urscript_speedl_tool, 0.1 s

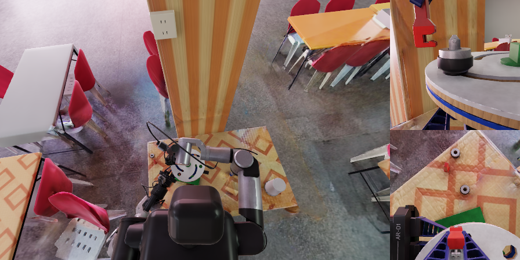R -167 1006 368, -43 87 25, 50 -1 87, 15. L -146 1111 352, 51 -20 84, 86 1 -51, 16. Camera 1314, -2 88 48, 100 2 0

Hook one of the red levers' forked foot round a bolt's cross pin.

speedl(in_tool([-0.025, 0.005, -0.011, 0.00, 0.00, 0.00]), a=5) # right
rq_move(255) # right
speedl(in_tool([0.000, 0.000, 0.000, 0.00, 0.00, 0.00]), a=5) # left
rq_move(255) # left
